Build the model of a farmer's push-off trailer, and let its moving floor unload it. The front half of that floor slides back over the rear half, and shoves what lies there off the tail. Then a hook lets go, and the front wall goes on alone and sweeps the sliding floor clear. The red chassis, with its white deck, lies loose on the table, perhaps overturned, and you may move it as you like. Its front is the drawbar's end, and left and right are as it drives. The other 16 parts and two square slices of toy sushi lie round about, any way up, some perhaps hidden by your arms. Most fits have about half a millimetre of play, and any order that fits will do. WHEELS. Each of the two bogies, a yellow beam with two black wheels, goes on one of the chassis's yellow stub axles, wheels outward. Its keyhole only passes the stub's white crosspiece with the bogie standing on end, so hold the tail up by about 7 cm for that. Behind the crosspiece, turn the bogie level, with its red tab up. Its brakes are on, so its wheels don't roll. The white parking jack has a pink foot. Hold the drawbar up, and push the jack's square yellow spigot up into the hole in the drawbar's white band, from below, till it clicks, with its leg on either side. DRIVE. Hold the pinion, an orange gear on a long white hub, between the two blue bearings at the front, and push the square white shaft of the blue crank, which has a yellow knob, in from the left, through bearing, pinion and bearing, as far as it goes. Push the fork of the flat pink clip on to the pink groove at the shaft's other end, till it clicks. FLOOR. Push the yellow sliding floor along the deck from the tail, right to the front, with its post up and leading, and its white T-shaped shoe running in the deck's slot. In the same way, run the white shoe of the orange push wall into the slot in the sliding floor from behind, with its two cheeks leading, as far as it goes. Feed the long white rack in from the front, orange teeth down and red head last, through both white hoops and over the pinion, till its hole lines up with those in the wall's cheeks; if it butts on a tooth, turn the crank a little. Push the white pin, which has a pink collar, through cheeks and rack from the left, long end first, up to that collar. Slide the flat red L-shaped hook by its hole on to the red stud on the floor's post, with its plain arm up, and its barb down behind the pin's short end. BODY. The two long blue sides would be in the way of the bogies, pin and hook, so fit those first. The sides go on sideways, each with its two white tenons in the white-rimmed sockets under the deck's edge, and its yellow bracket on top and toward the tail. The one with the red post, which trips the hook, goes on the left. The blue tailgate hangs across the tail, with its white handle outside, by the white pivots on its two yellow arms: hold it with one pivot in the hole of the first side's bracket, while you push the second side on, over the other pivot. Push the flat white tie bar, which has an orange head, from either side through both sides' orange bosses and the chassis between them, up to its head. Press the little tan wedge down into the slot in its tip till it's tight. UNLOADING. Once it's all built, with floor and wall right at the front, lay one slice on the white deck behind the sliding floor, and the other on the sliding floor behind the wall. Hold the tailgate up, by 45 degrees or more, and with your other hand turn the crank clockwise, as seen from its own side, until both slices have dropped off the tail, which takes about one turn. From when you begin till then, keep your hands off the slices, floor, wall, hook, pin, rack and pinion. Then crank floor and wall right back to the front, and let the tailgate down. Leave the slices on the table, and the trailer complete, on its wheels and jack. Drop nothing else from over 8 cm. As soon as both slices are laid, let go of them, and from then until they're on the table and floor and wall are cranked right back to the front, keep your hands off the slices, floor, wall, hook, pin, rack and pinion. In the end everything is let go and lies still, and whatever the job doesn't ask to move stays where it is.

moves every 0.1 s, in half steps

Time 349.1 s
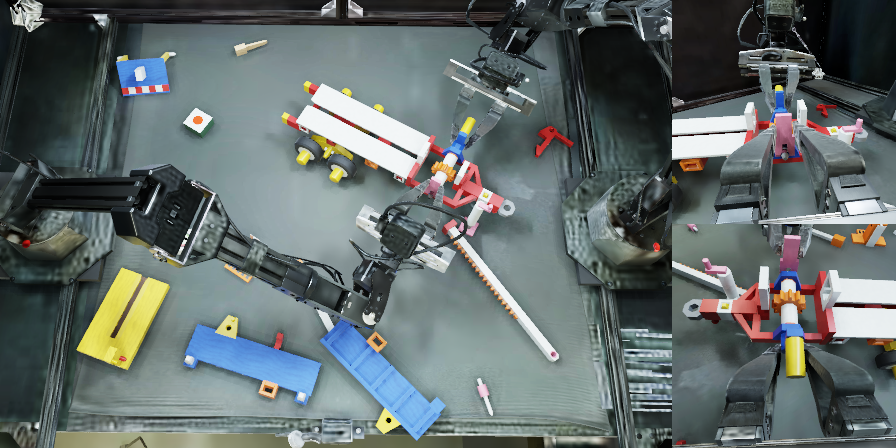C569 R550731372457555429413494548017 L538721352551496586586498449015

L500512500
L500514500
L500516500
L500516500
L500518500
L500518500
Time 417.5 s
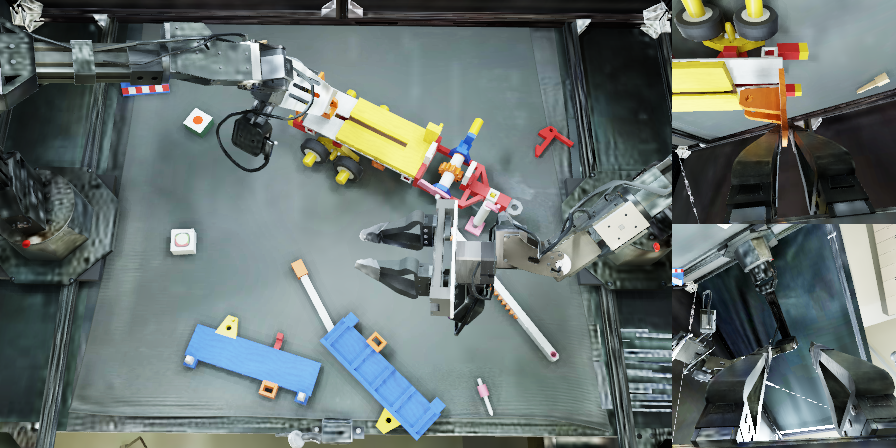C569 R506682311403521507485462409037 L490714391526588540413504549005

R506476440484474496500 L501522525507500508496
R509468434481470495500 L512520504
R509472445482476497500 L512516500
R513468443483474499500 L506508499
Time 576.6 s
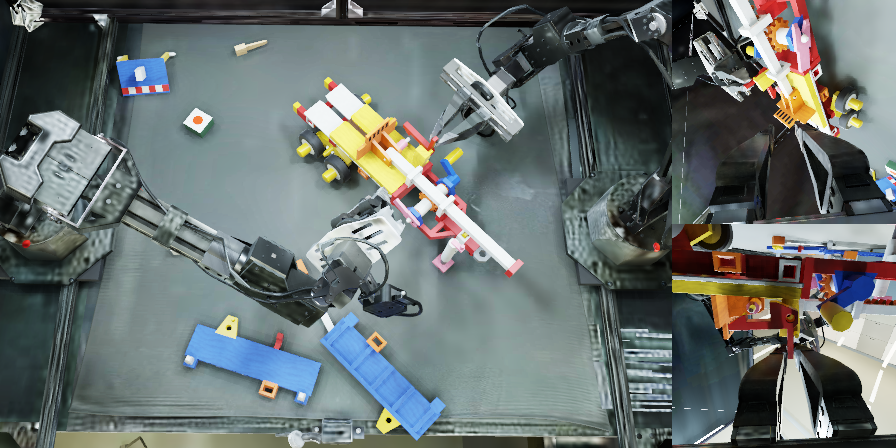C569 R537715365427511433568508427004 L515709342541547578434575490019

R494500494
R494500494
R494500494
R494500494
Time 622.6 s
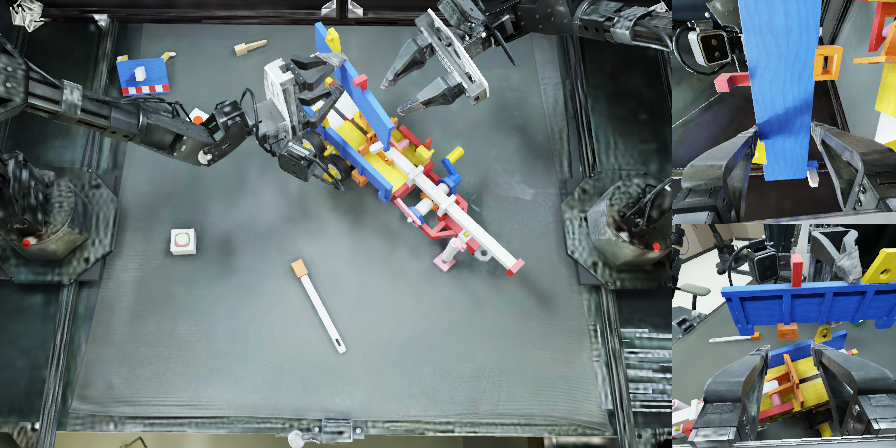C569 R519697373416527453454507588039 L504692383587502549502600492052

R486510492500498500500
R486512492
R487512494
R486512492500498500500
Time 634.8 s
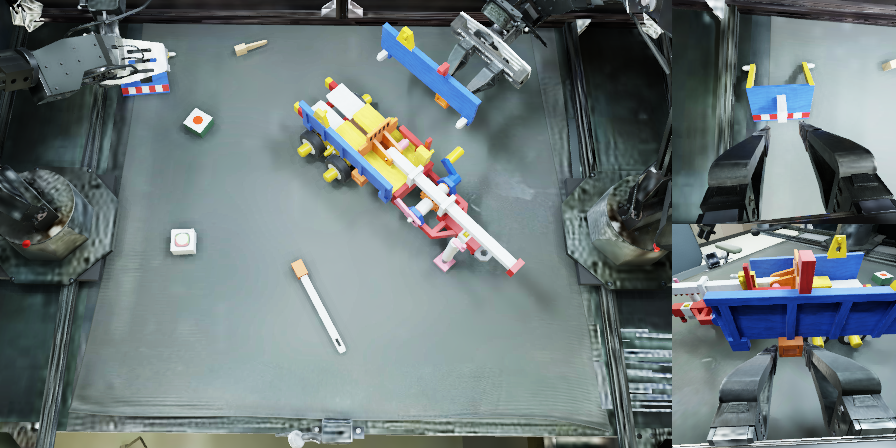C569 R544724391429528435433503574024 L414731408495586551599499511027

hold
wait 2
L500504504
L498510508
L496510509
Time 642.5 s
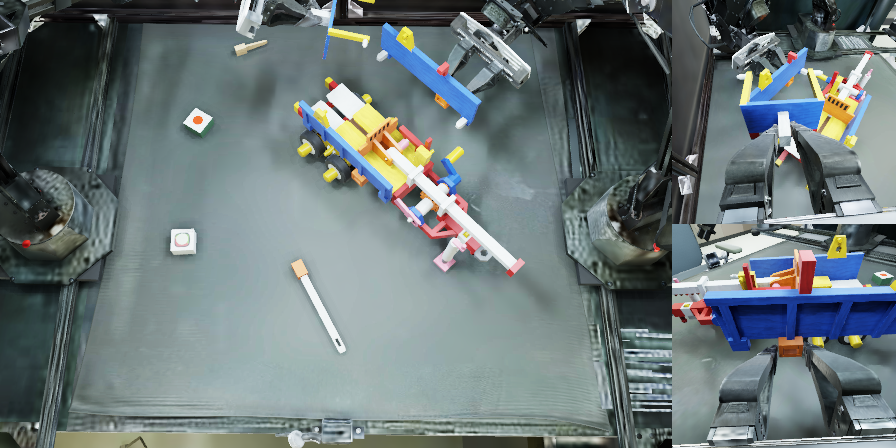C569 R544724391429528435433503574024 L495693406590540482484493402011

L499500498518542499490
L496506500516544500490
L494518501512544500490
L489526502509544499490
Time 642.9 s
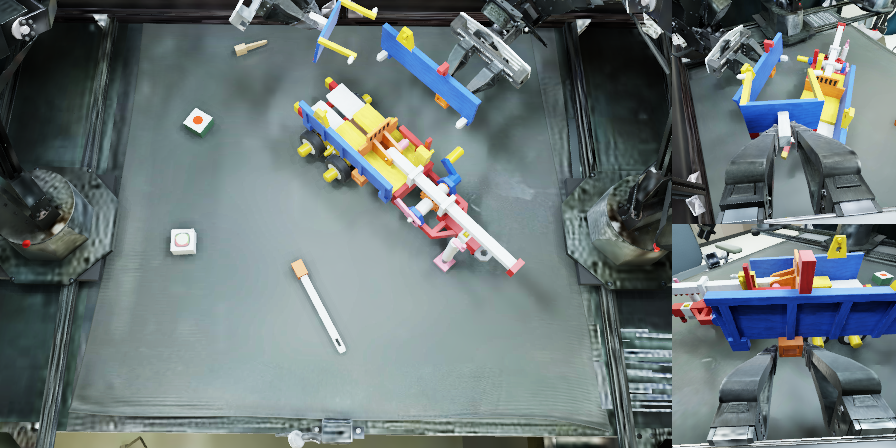C569 R544724391429528435433503574024 L494698407582543463458501409011

L489538502503544501490
L488546500498546501490
L489556502496544500490
L492554502493538497490
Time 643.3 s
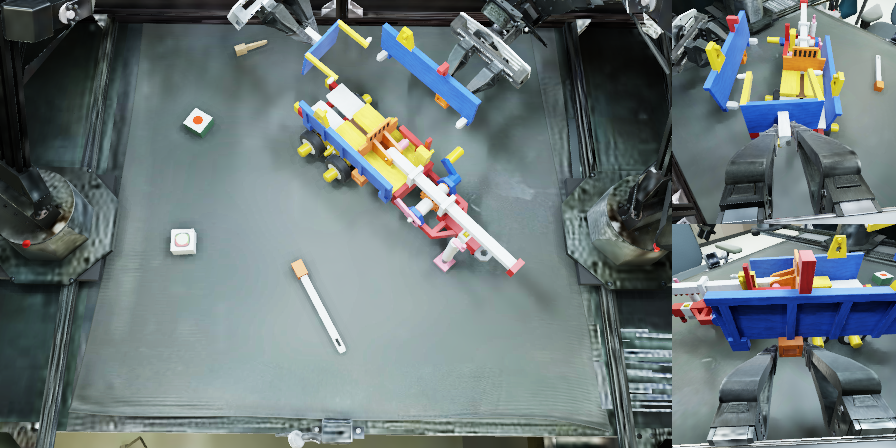C569 R544724391429528435433503574024 L491709408569544442436499423011

L497544502493528497490
L508524493497518495490
L518510483499510494490
L523504477499508494490
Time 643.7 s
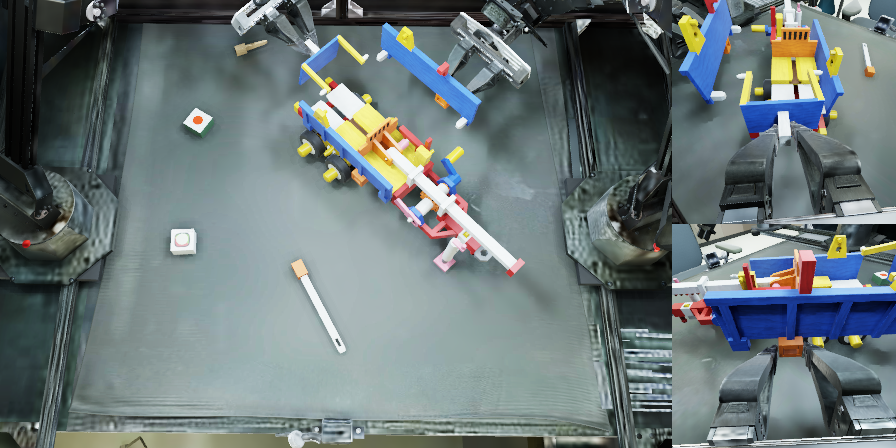C569 R544724391429528435433503574024 L491717408563542435429497430011

L525494476500506493490
L525490476501504495490
L522486478
L520486479
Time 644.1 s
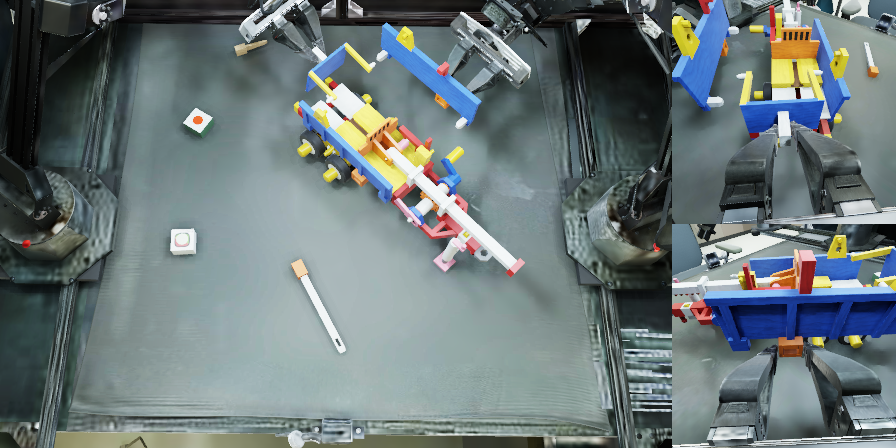C569 R544724391429528435433503574024 L494718406563542434428498430011

L518488475
L518488475
L515488475
L511488479
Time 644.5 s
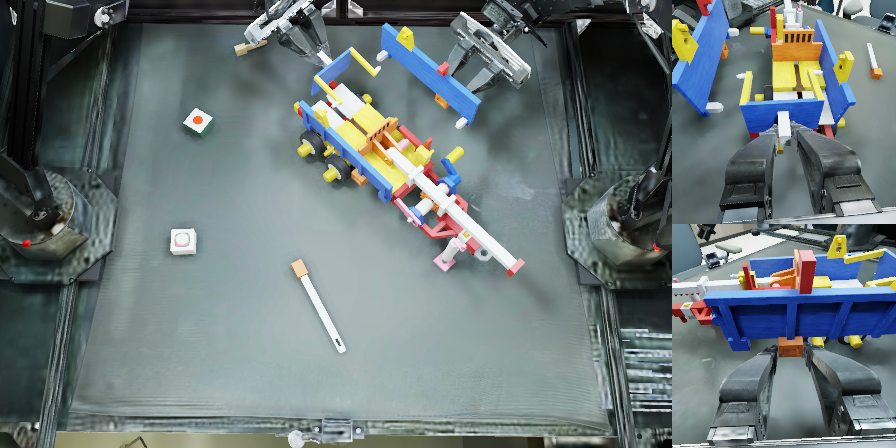C569 R544724391429528435433503574024 L496718404563542434428499430011

L507486484
L504484488
L504484488
L503486486
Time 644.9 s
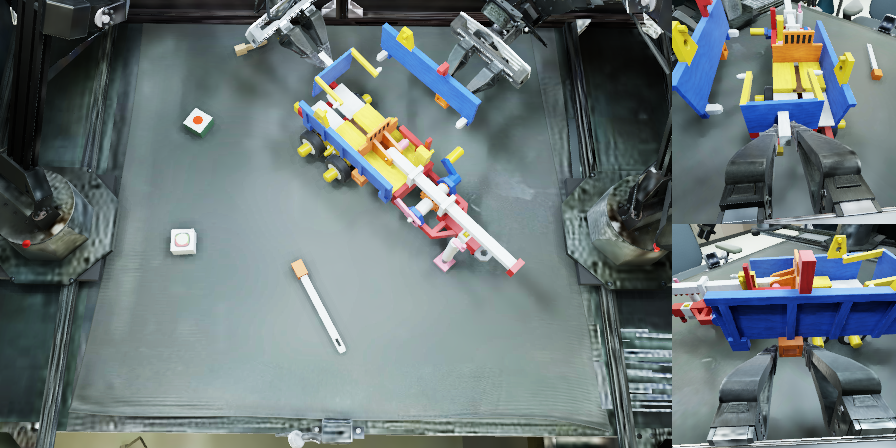C569 R544724391429528435433503574024 L497718403563541434428498430011

L502486487
L503486489
L502486496
L502488499
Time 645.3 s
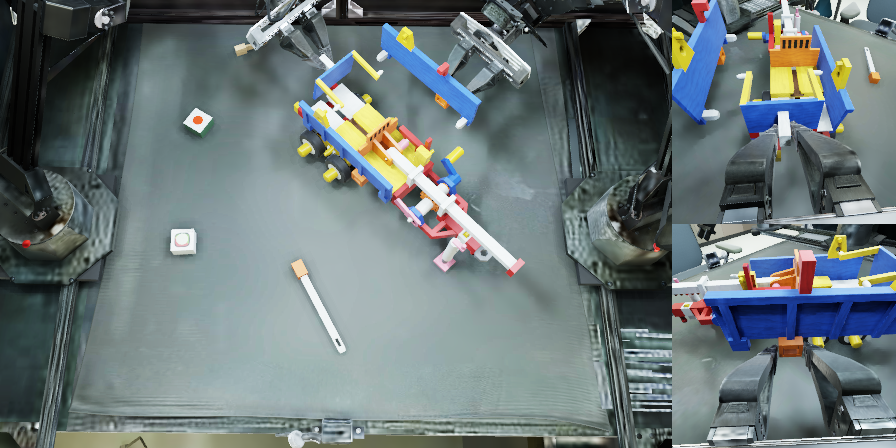C569 R544724391429528435433503574024 L497718402563540433428498431011

L500494500
L500494500
L499496503
hold
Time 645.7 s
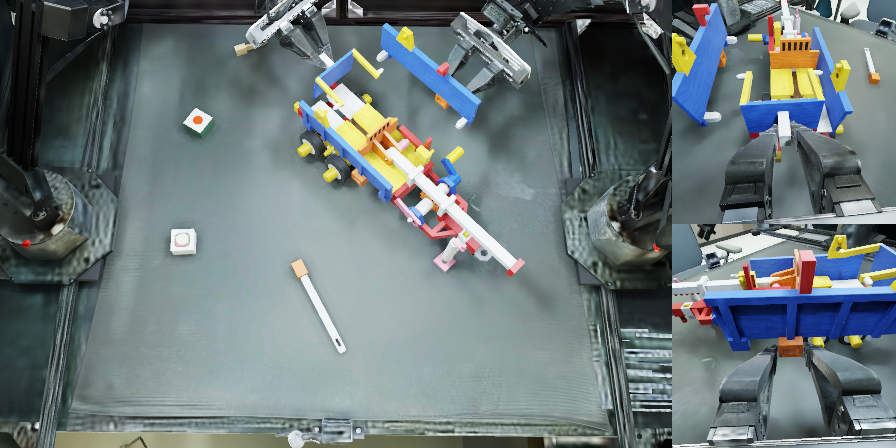C569 R544724391429528435433503574024 L497717402563540433428499431011

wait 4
L499500503505500501490
L496502505511500503490
L493500500509500504490
L490502494
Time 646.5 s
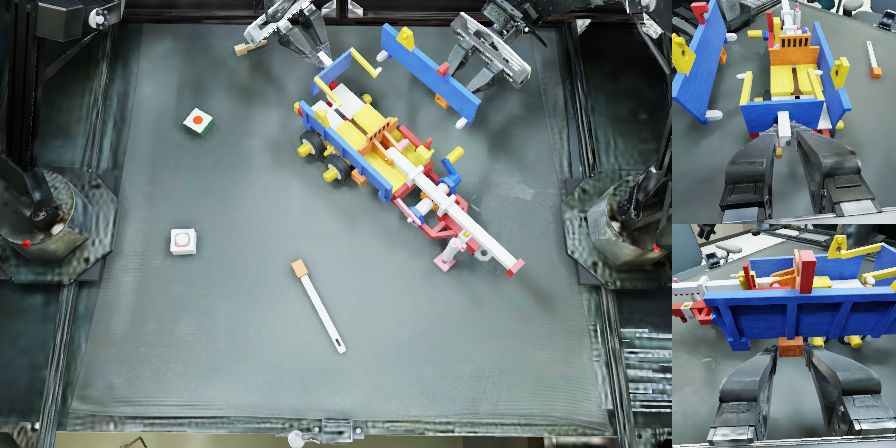C569 R544724391429528435433503574024 L496716402563544435428501431011

L488504488
L488504488
L492504491
L496504498
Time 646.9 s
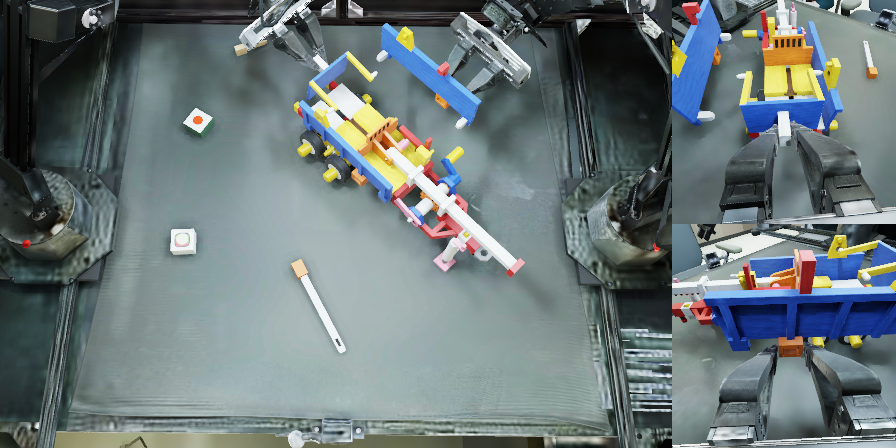C569 R544724391429528435433503574024 L495716401562544435428501431011

L498506501
L499504498
L498504501
L500504500
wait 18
L497502499
L496504498
L493502497
L492500495
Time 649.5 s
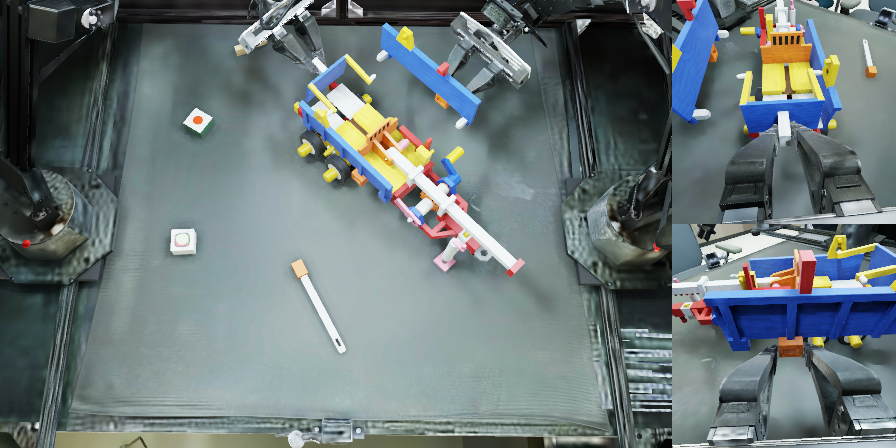C569 R544724391429528435433503574024 L494718400562544435428500431011

L492496495
L493492497
L492492495
L493488492
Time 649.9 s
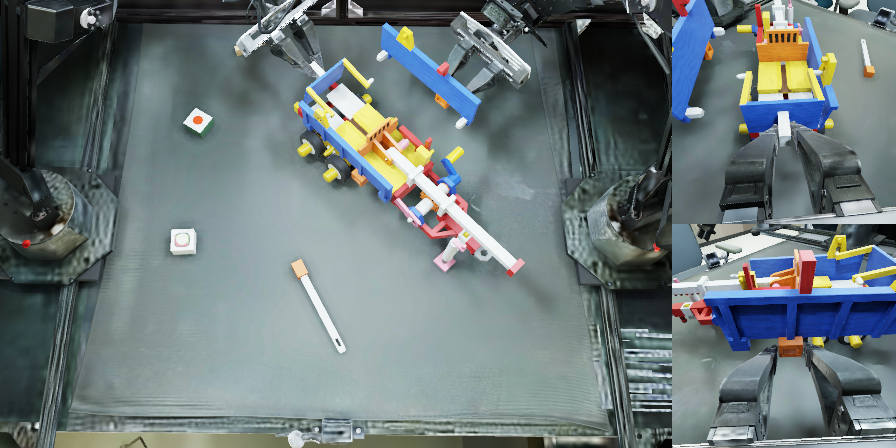C569 R544724391429528435433503574024 L493718399562544435428500431011

L491490493
L500500500500500500490
L500500500
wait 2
L500496500
L498494501
L499492503502500499490
L499490503
L498488501
L496488500
L495488499
L491486496
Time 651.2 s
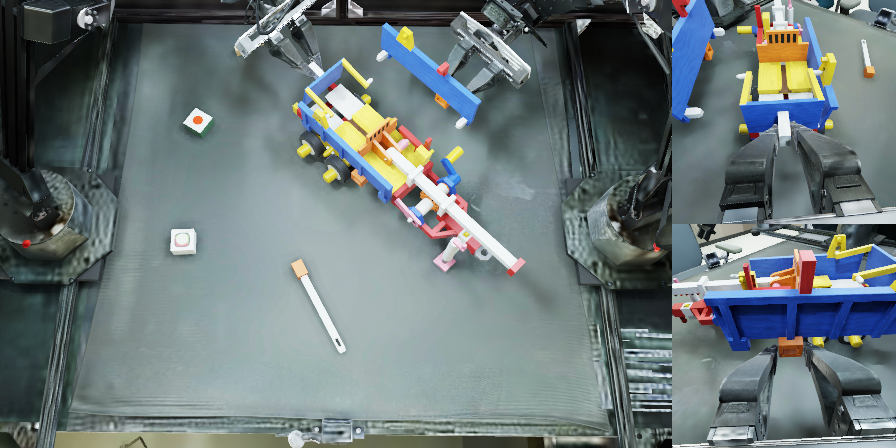C569 R544724391429528435433503574024 L493718399562544436428500431011

L489488493
L489490490
L489490493
L490492492
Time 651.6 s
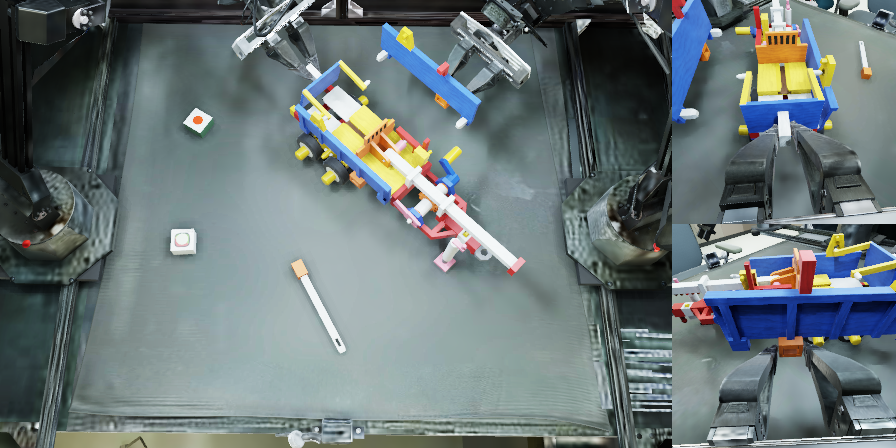C569 R544724391429528435433503574024 L492718397562544436428500430011

L490492492
L489492493
L491492496
L493494497
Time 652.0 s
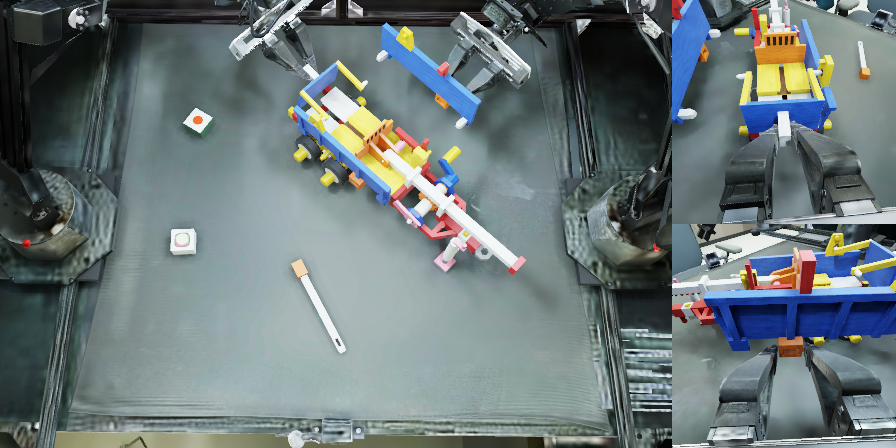C569 R544724391429528435433503574024 L491717397563544436428500430011

L495494499
L495494499
L496494498
L496494498
L496498498
hold
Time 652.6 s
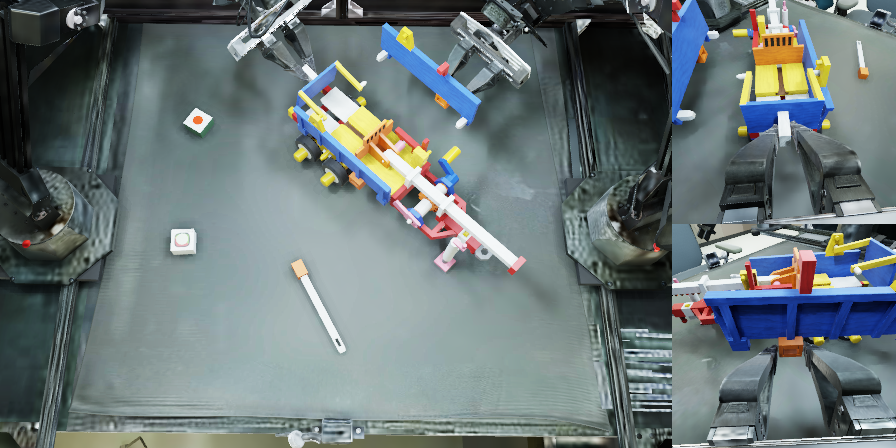C569 R544724391429528435433503574024 L490717396562545436428501431011

hold
hold
L498498501502498499490
L497498499501496497490
L497498499
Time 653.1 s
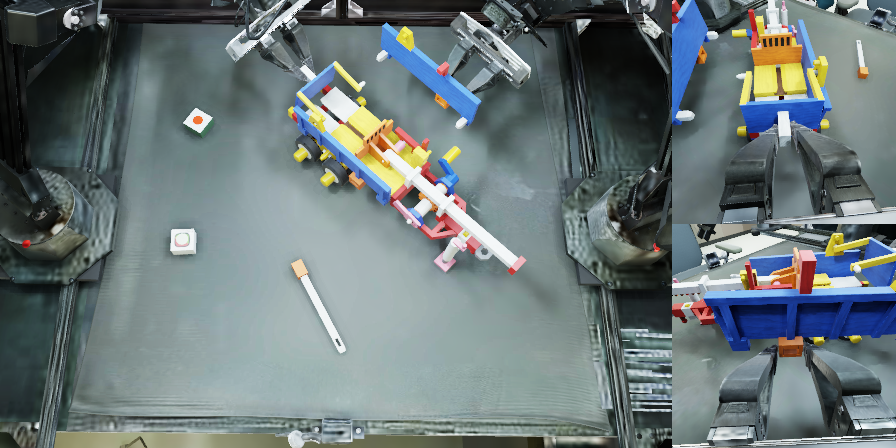C569 R544724391429528435433503574024 L489717396563545436428501430011

L496498498502496499490
L497500499
L497500499
L498500497
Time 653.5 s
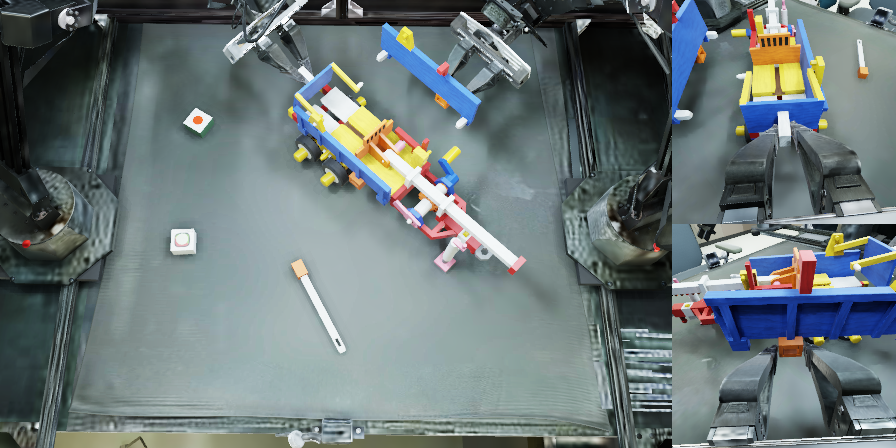C569 R544724391429528435433503574024 L489717395564545437429502430011

L496500498
L498500497
L498500497
L498500497
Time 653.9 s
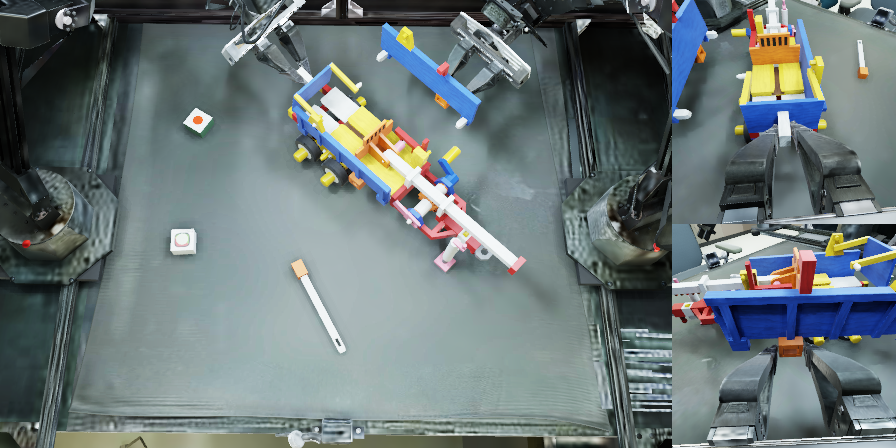C569 R544724391429528435433503574024 L488717395564545438430502429011

hold
hold
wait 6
R491494501505500501490
R482488501511498503490
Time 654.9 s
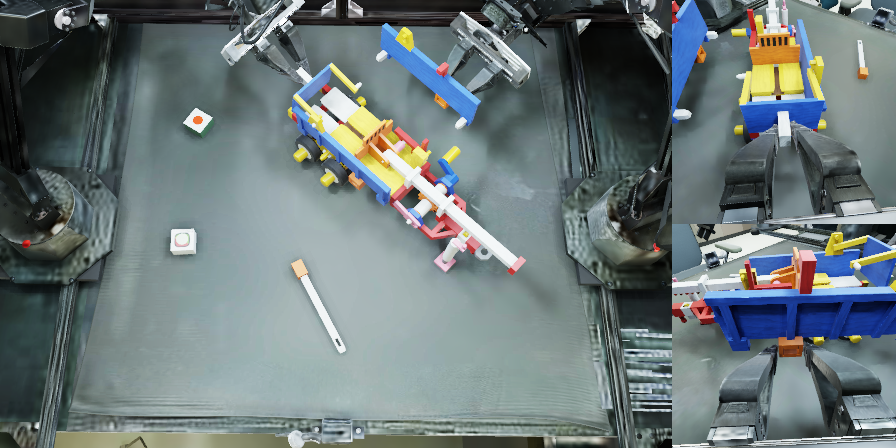C569 R544724391429528435433502574024 L488717395564545438430502429011

R466496494514496503490
R453508488513494506490
R459522485508494502490
R470530485502496499490
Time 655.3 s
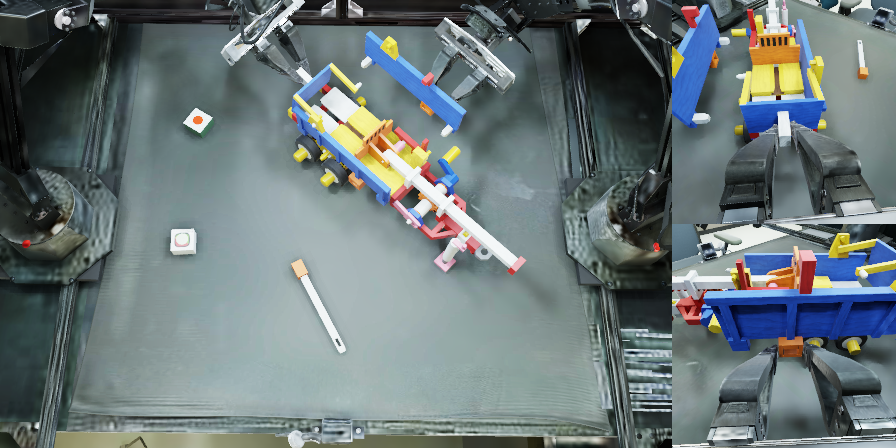C569 R538726388431531434430498572024 L488717395564545438430502429011

R481532488497498499490
R486528492
R490520494497498499490
R491516496
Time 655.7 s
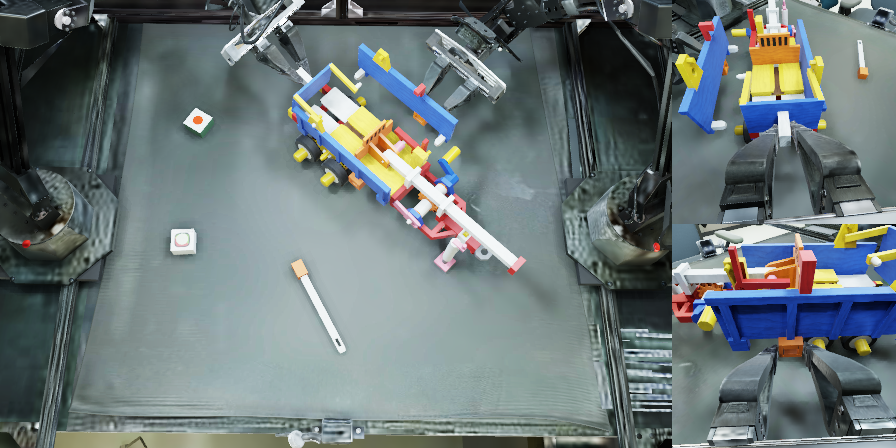C569 R536730386432530433429500571024 L488717395564545438430502429010

R490514494
R490512494
R490512494
R491514493
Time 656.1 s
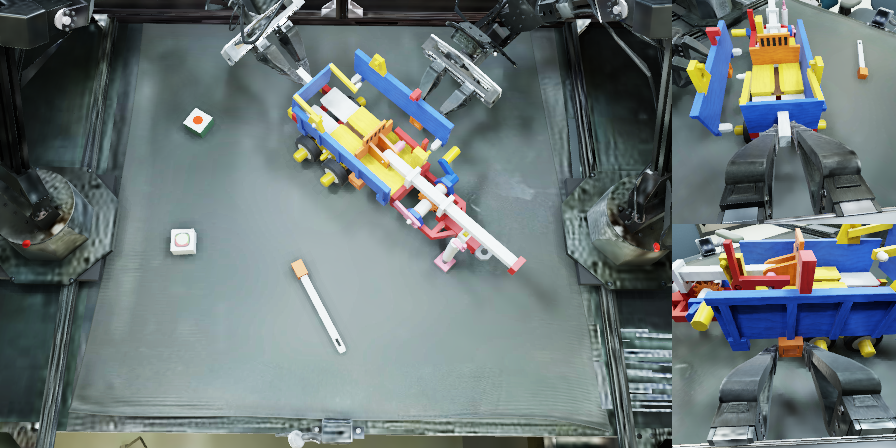C569 R534732385433531433429500571024 L488717395564545438430502429010

R491516493
R494512494
R497508495
R500506496
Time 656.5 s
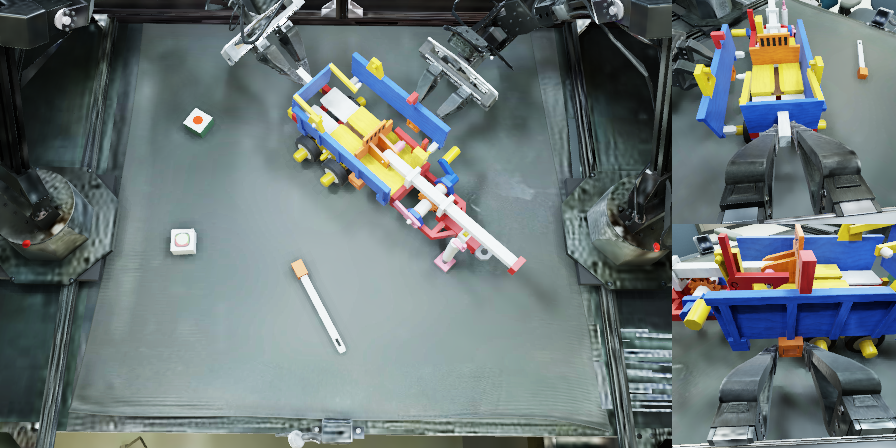C569 R533733384433531433429499571024 L488717395564545438430502429010

R500504496
R501504497
R501504497
hold
R501502497
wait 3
R497500495
R497500490498502501490
R496500489
R494500490
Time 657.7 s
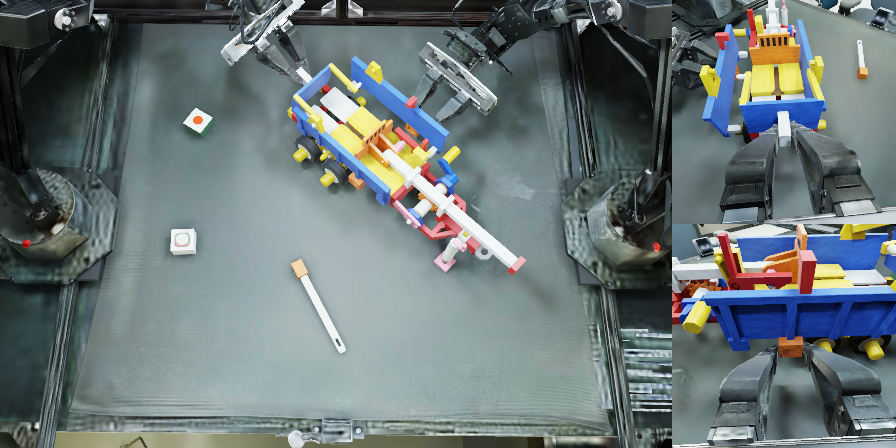C569 R533734383432530433430500571024 L488717395564545438430502429010

R490498492
R491496493
R491496493
R491496493
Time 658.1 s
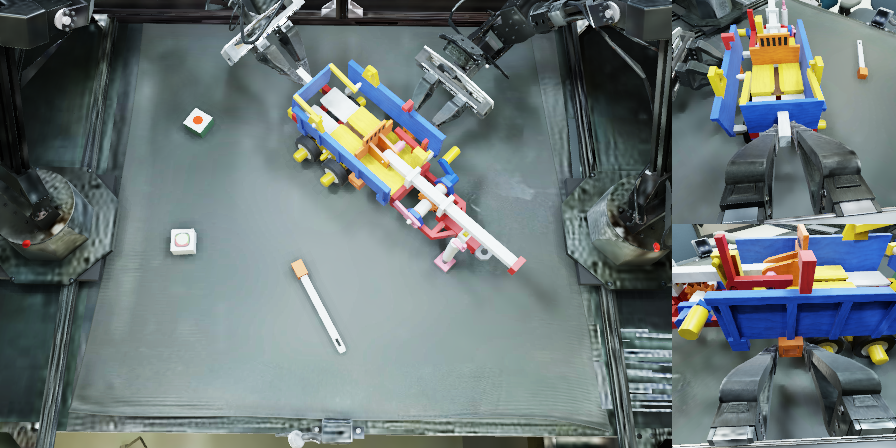C569 R531734381432529433430501571024 L488717395564545438430502429010

R492496495
R495496496
R497494499
R498494501
R498494501
R498494501
R500494500
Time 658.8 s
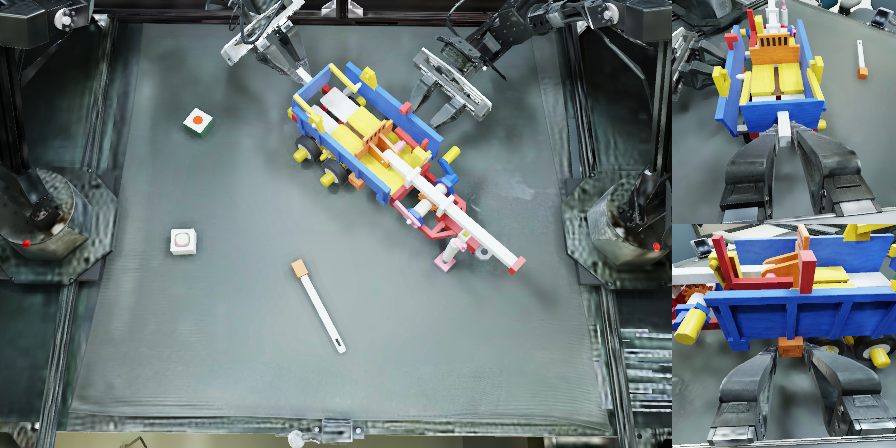C569 R531734381432530433430500571024 L488717395564545438430502429010

R501494502
R500496500
hold
hold
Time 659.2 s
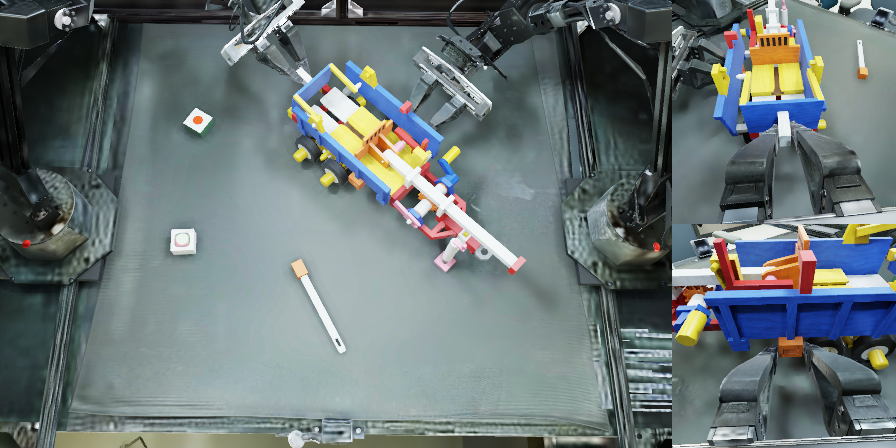C569 R531733381432530433430500571024 L488717395564545438430502429010

hold
R505500504
R506498510
R508500509
R510498513
R511496519
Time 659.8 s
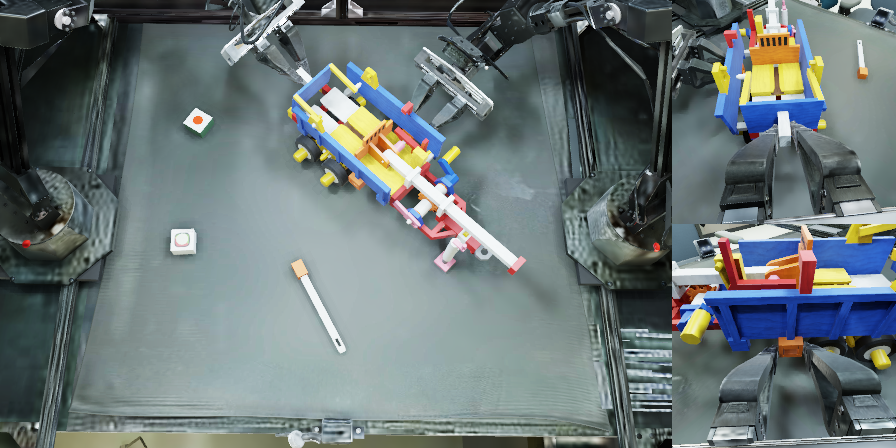C569 R532733380433530432429500571024 L488717395564545438430502429010

R510496520
R501498513
R494498506
R494498506
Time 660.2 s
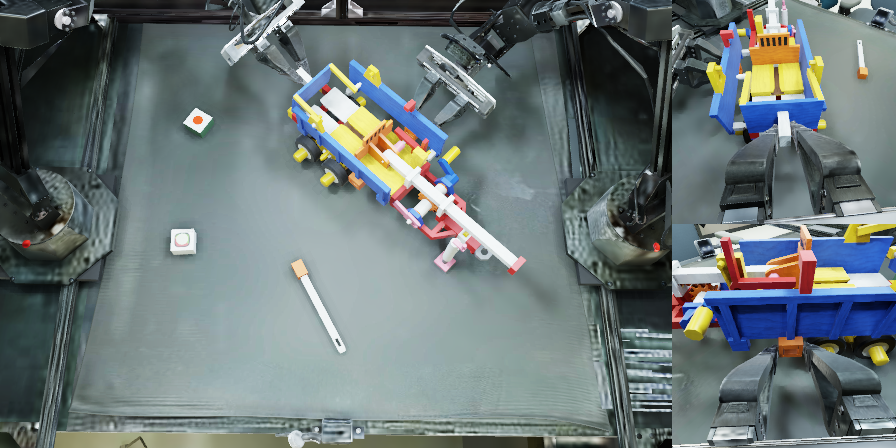C569 R532733381432530433430500571024 L488717395564545438430502429010

R491498501
R489498497
R488498496
R492498498
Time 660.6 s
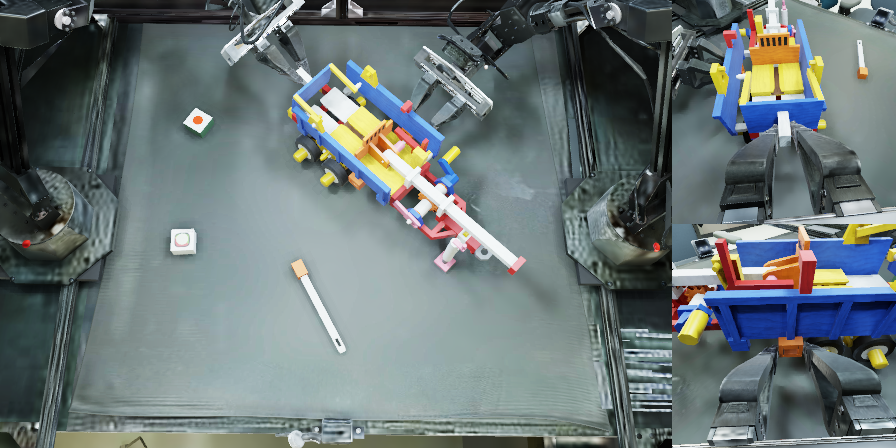C569 R531733381432530433430500571024 L488717395564545438430502429010

R496498500
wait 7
R498500501
R495500499
R493500497
R495500496
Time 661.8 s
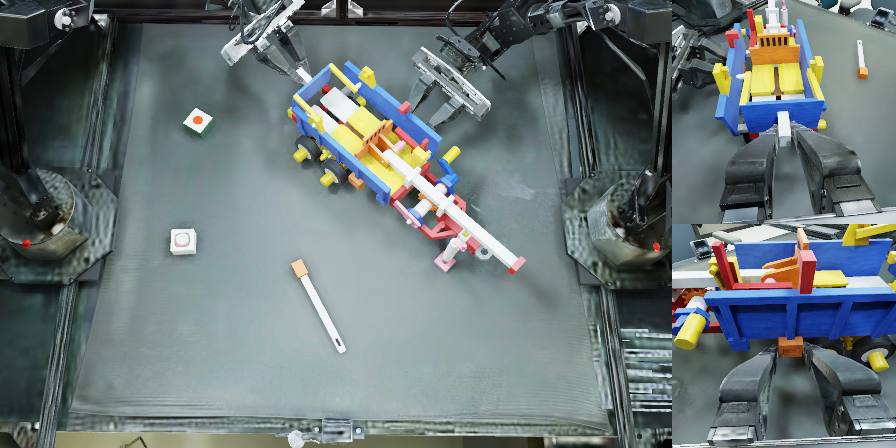C569 R530733380432530433430500571024 L488717395564545438430502429010

R494500494
R495502496
R494502494
R495502496
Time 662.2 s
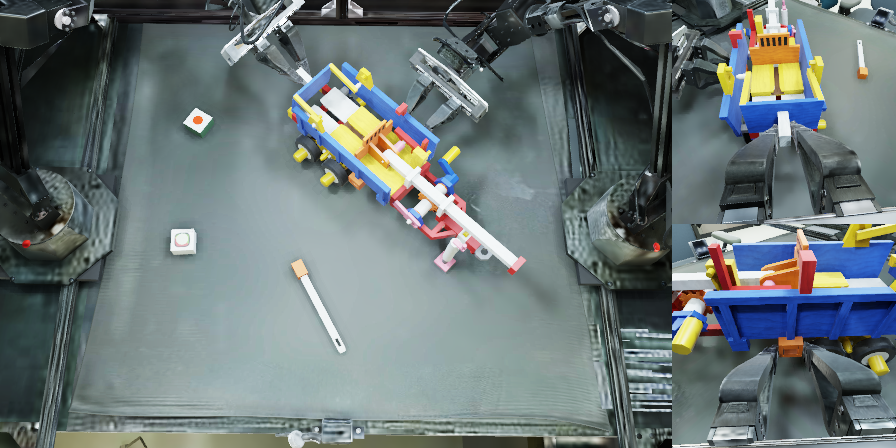C569 R529733380432530433430499571024 L488717395564545438430502429010

R495502491
R492500491
R490500487
R488500488
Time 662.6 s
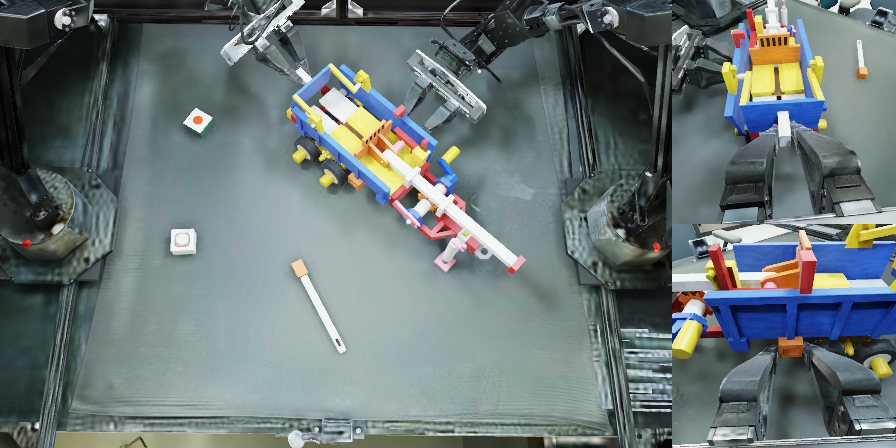C569 R528733379432530433429499571024 L488717395564545438430502429010

R490500487
R490502487
R489502486
R493502488
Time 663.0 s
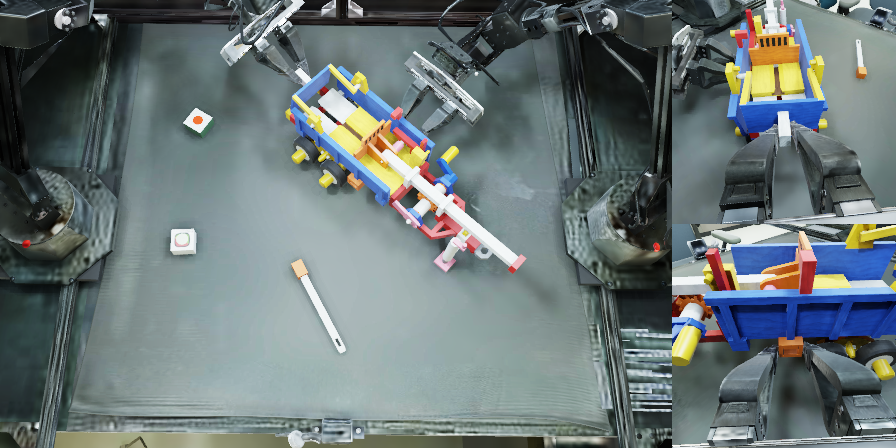C569 R527733378432530433430499571024 L488717395564545438429502429011

R492500486
R491500489
R494500490
R494502490
R494500490
R495500491
R494500490
R494500490
R495500491
R495500491
R495500491
R497500495500496500490
R497500499
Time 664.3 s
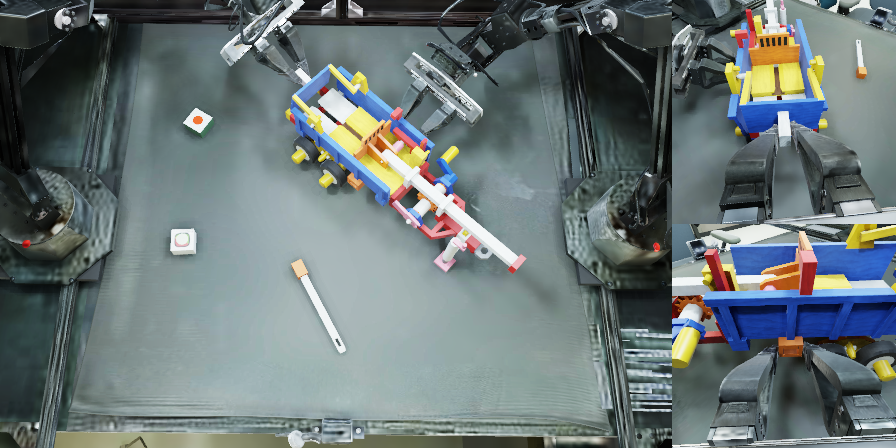C569 R527733378432531433430499571024 L488717395564545438429502429011

R497502499
R493504497
R495504496
R497506495
R497506490
R498504489
R498500489
R497498488
R496496489
R494496490
R491496493
R490498494
R491502493
R492502491
R491502489
R490500487
R490502487
R487502487
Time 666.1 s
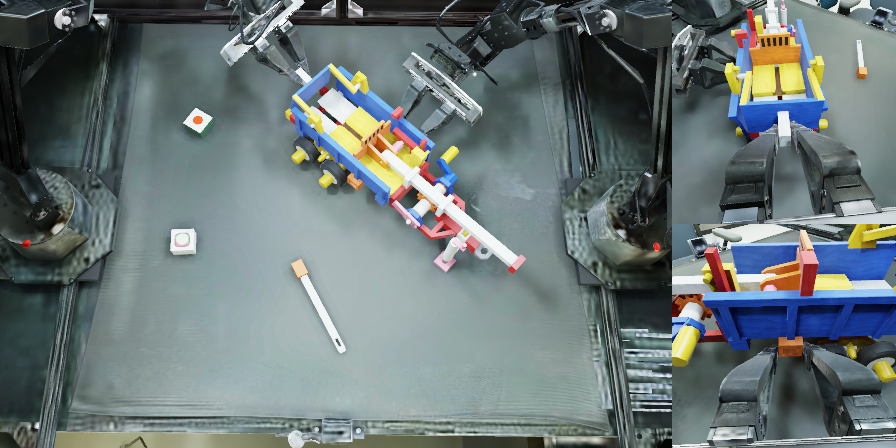C569 R527733377433531433429499570024 L488717395564545438430502429010

R486502485
R486500485
R489500486
R489500486
R488500484
R488500484
R487500487
R489500486
R488500484
R489500486
R487500487
R487500487
R489500486
R489500486
R489500486 L498500497
R489500486 L497500495
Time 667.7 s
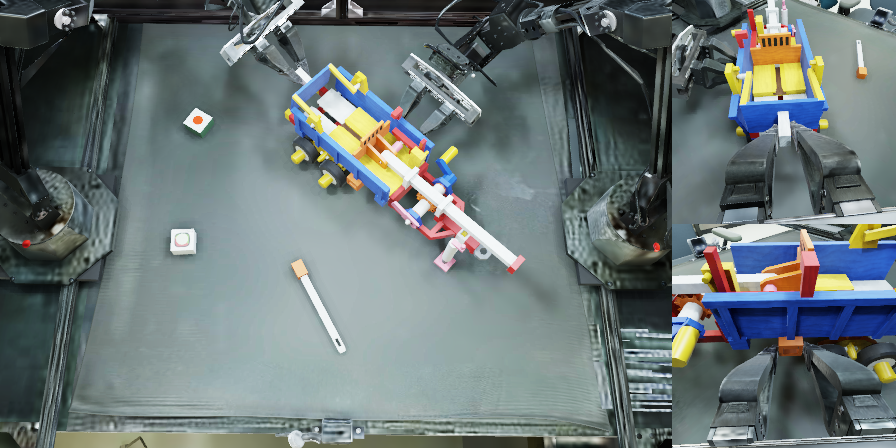C569 R526734377433531433429499570024 L488717395564545438430502429010

R489500486 L497500495
R490500487
R490500487
R490500487
R490500487 L498498497
R490498487
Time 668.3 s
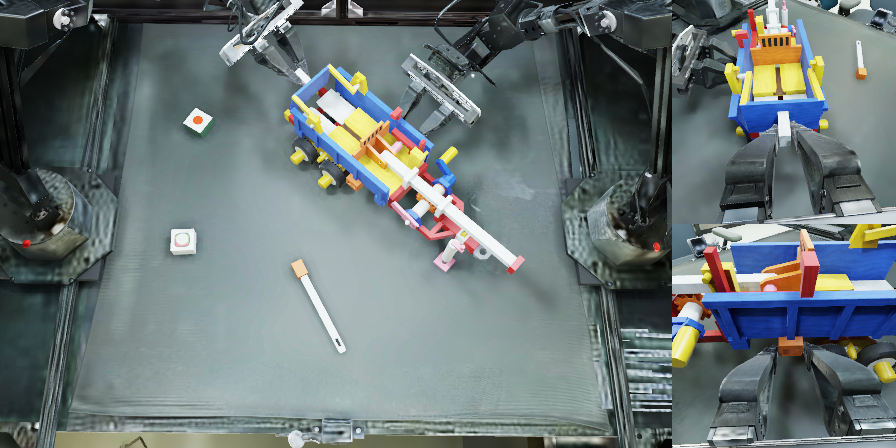C569 R526734377433532433429499570024 L487717395564545438430502429010

R490498487
R490500487
R491498489
R490500487
R492498491502496496490
R495496496508496490490
R492498495508496493490
R491500496505496497490
